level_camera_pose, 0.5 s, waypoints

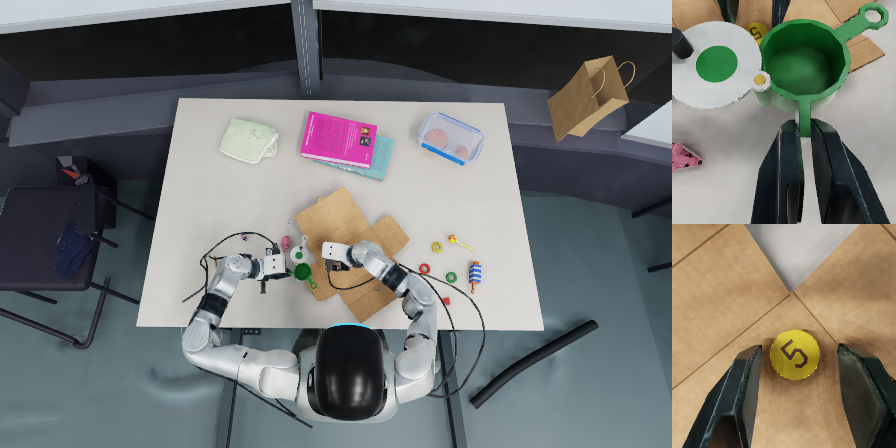R -5 1062 254, -61 79 5, 12 2 99, 39. L -126 994 201, 71 70 5, 8 -2 -100, 6. Camera 1079, 1 94 33, 100 -1 0
R499765314439579505512502599039 L469749300571570505508498400006

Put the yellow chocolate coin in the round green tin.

R498766313439579505511502599039 L469749300571570504508498400000
